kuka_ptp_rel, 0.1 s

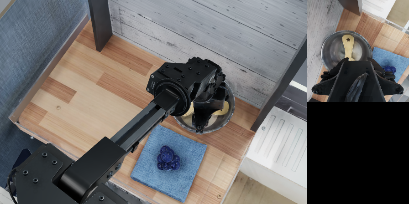R joints -7 17 11 -2 55 59, 351 -49 76, 10 -5 -99, -91 -41 -7, 34. Camera 80 -112 770, 33 18 -93, 49 -87 0

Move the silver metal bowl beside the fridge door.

PTP_REL {A1 -0.96, A2 -0.88, A3 1.26, A4 1.37, A5 -0.21, A6 -1.73}
GRIP(34.4)
